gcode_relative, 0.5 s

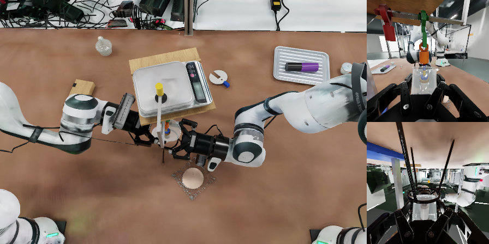R 345 84 162, 19 98 9, -98 19 -4, 87. L 343 72 198, -24 -97 -11, -97 24 0, 68. Camera 3 0 1023, 42 2 -91, 3 -100 -1

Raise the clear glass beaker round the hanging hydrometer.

T1 G91 G1 X2.1 Y9.5 Z1.1 A0.0 B0.0 C0.0 S86.7
T2 G91 G1 X0.0 Y0.0 Z0.0 A0.0 B0.0 C0.0 S27.5
